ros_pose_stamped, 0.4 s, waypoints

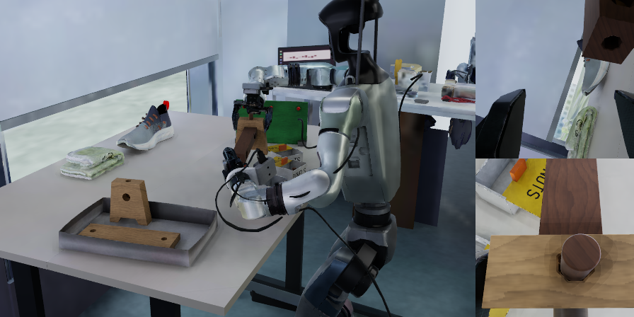R 305 -34 141, -23 68 -69, 95 32 0, 76. L 265 160 116, 67 -72 19, -7 -32 -95, 47. Camera -339 1240 549, 45 -83 -33, -88 -47 0
right_pose: {position: {x: 0.3046, y: -0.0343, z: 0.1405}, orientation: {x: -0.538, y: -0.747, z: -0.228, w: 0.318}}
right_gripper: {position: 0.0763}
left_pose: {position: {x: 0.2647, y: 0.1602, z: 0.1164}, orientation: {x: -0.311, y: 0.555, z: -0.750, w: 0.185}}
left_gripper: {position: 0.0472}

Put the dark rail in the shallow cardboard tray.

right_pose: {position: {x: 0.3034, y: -0.0335, z: 0.1400}, orientation: {x: -0.536, y: -0.748, z: -0.227, w: 0.318}}
right_gripper: {position: 0.0360}
left_pose: {position: {x: 0.2482, y: 0.1275, z: 0.1105}, orientation: {x: -0.193, y: 0.627, z: -0.731, w: 0.187}}
left_gripper: {position: 0.0481}
